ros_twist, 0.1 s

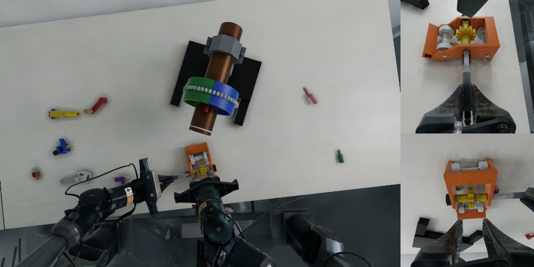R 187 -13 107, 40 11 -91, -15 99 5, 30. L 171 97 50, 9 -68 -73, -98 -18 4, 12. Camera 296 -17 696, 2 1 -100, -5 -100 -1

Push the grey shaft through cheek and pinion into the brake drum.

right_twist: {linear: {x: -0.013, y: -0.014, z: 0.007}, angular: {x: 0.22, y: 0.18, z: -0.65}}
right_gripper: {position: 0.031}
left_twist: {linear: {x: 0.000, y: 0.000, z: 0.000}, angular: {x: 0.00, y: 0.00, z: 0.00}}
left_gripper: {position: 0.000}
